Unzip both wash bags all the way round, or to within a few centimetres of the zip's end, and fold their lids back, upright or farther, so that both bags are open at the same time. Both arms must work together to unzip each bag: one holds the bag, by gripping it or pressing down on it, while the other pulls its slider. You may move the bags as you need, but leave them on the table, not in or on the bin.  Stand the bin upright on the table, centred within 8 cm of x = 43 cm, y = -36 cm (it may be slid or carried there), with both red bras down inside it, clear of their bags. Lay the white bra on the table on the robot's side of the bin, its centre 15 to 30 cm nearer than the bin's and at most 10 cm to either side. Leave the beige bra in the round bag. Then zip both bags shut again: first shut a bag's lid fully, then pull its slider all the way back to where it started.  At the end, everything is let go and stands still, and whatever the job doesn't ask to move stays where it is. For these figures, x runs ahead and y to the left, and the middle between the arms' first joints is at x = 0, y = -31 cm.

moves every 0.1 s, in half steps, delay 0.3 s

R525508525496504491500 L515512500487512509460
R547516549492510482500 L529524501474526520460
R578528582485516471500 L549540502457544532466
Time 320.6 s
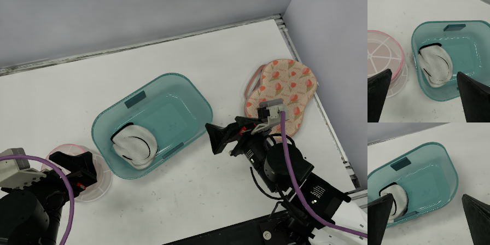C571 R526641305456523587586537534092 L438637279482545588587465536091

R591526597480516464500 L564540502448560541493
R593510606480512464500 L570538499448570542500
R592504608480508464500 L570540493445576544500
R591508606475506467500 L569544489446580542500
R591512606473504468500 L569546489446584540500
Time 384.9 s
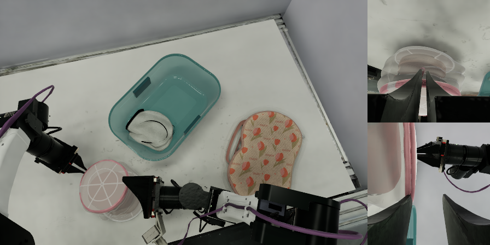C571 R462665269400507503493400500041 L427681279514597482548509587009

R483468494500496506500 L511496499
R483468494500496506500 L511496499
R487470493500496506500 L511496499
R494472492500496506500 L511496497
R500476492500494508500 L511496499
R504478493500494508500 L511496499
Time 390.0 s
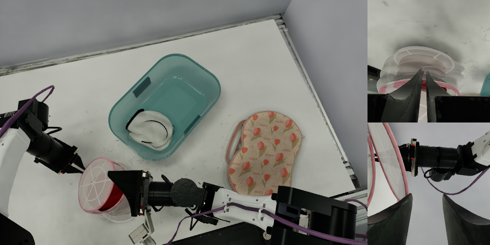C571 R456649271400499503501400499041 L427681279513597482548510587009

R458534495496496484500 L504498499
R471536501497498487500 L493500496
R481534503499500489500 L489502495
R483524504498500491500 L489502495
R483518504500500494500 L489502495
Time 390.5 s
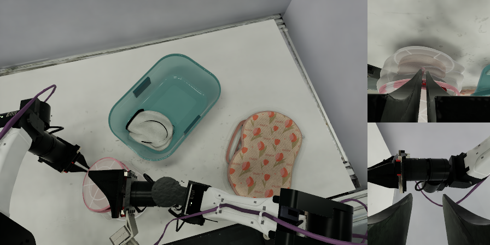C571 R448644270400501501499400499041 L430681280519597483548506588009

R483518502 L489502495
R485514502 L490502498
R492510500 L494502499
R496504499
R498496500
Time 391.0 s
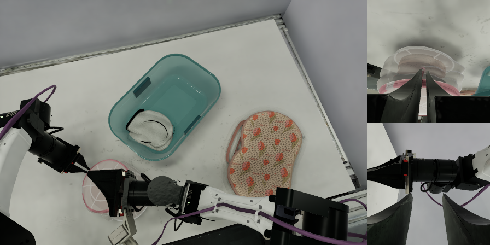C571 R446647271400504501496400500041 L429681279517597482548508588009

R498494500
R498496500
hold
hold
hold
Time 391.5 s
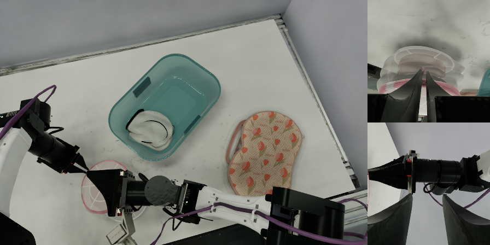C571 R445648271400505501495400500041 L429681279516597482548508587009

R533506500
R565516498
R606526498
R637522496
R623514496503498511500
R596514496504500517500
R550518492506498516500
R523524489503498511500
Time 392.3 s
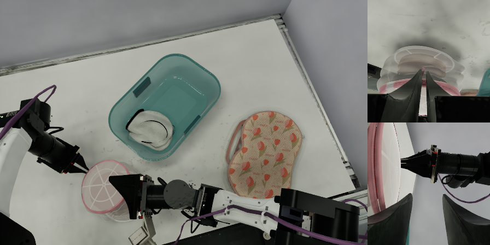C571 R456658269401512500488401502041 L429681279516597482548508587009

R505518495504498509500
R505508497502500507500
R506498500502500507500
R509492498502500507500
R509492498
